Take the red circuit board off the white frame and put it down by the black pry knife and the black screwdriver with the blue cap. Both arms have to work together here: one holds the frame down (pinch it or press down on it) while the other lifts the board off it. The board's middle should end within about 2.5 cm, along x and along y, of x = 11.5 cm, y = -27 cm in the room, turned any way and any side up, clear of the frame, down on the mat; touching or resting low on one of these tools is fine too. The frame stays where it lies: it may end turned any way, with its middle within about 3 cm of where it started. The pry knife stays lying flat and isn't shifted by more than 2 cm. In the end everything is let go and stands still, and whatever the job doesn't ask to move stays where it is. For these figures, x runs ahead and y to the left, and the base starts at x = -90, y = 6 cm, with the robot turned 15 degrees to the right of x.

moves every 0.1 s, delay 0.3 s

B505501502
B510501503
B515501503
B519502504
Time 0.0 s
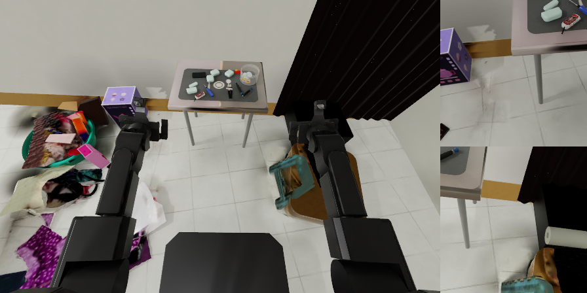C560 R579630350512552584599484496099e581608233 L438628352492551586599516499099e431608234

B520502504
B520502504
B520503504
B520503504
B520503504
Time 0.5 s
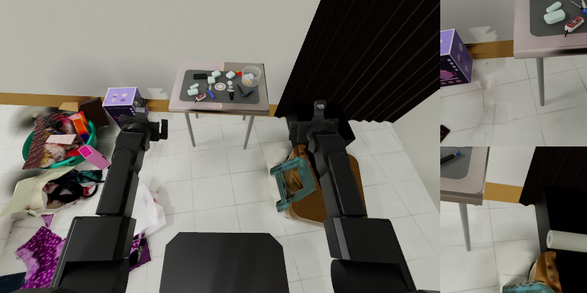C560 R579630350512552584599484496099e581608232 L438628352492551586599516499099e431608233

B520502505
B520502505
B520502505
B520502504
B520502504
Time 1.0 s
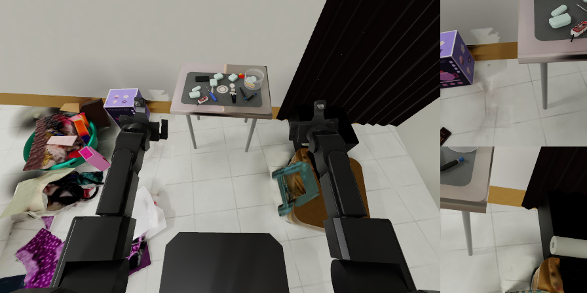C560 R579630350512553584599484496099e581608232 L438628352492551586599516499099e431608233

B520502504
B520503504
B520503505
B520503505
B521502504
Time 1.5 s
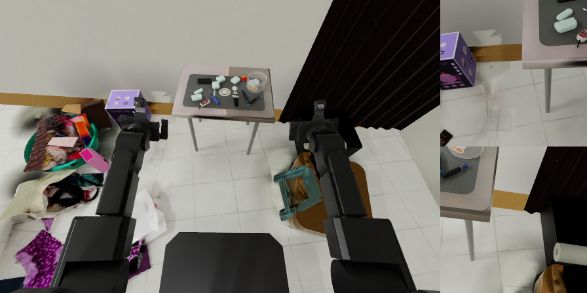C560 R579630350512552584599484496099e581608232 L438628352492551586599516499099e431608233

B521502504
B521502504
B520502505
B520502505
B520503505
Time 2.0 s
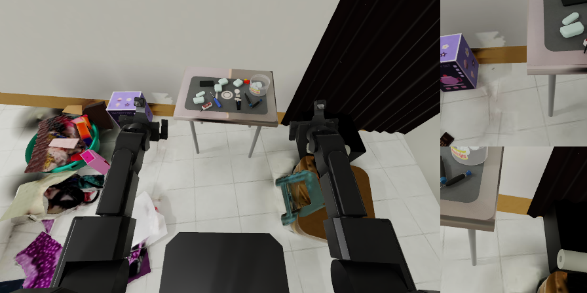C560 R579630350512552584599484496099e581608232 L438628352492551586599516499099e431608233

B520503504
B520503504
B520502504
B520502504
B520502505
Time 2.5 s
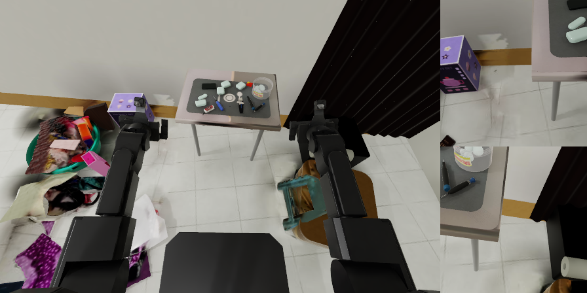C560 R579630350512552584599484496099e581608232 L438628352492551586599516499099e431608233

B520502505
B520502504
B520502504
B521502504
B521503504
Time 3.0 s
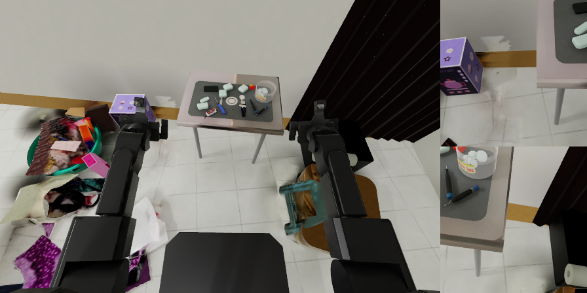C560 R579630350512552584599484496099e581608232 L438628352492551586599516499099e431608233

B521503505
B520503505
B520502504
B520502504
B520502504
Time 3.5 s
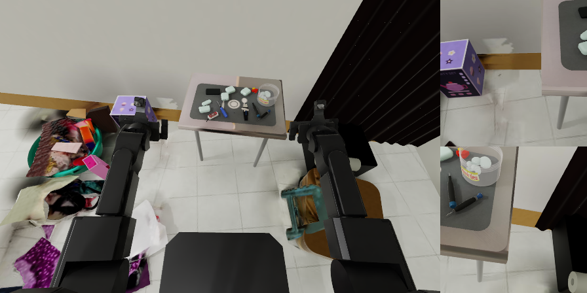C560 R579630350512552584599484496099e581608232 L438628352492551586599516499099e431608233

B520502504
B520502504
B520502505
B520502505
B520503504
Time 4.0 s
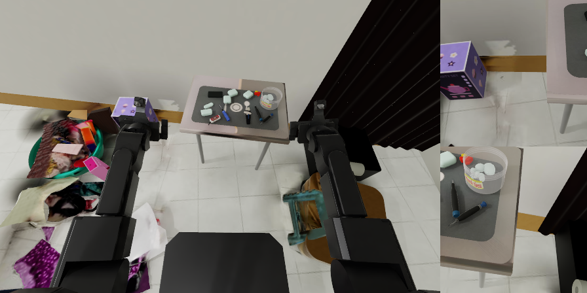C560 R579630350512552584599484496099e581608232 L438628352492551586599516499099e431608233

B521503504
B521503504
B521502505
B520502505
B520502505
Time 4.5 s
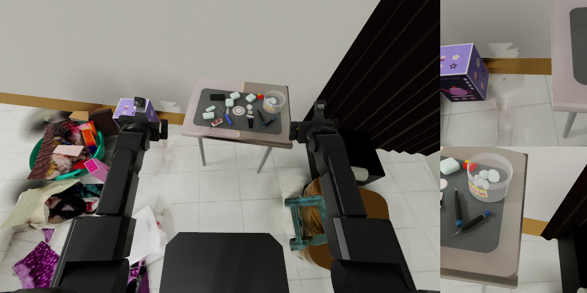C560 R579630350512552584599484496099e581608232 L438628352492551586599516499099e431608233

B520502504
B520502504
B520502504
B520502504
B520502504
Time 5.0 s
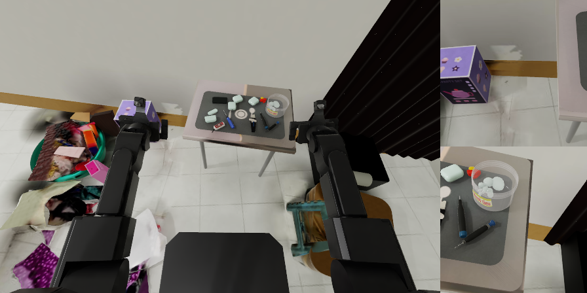C560 R579630350512552584599484496099e581608232 L438628352492551586599516499099e431608233

B520503505
B520503505
B521503504
B521502504
B521502504
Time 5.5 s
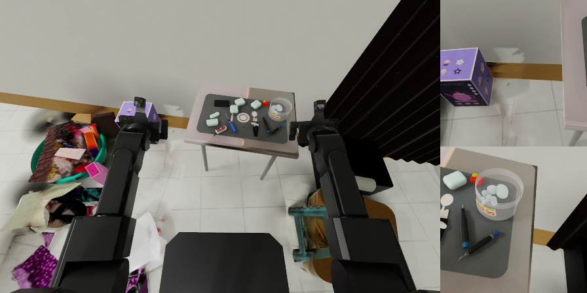C560 R579630350512552584599484496099e581608232 L438628352492551586599516499099e431608233

B520502504
B520502505
B520502505
B520502505
B520502504
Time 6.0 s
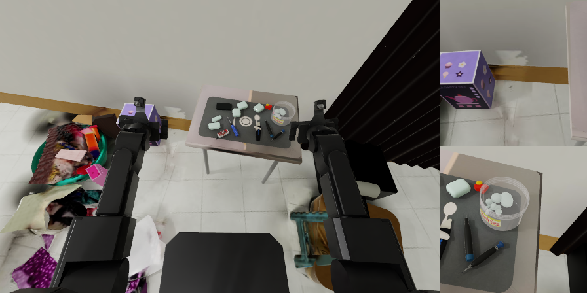C560 R579630350512552584599484496099e581608232 L438628352492551586599516499099e431608233

B520502504
B520502504
B520502504
B521503505
B521503505
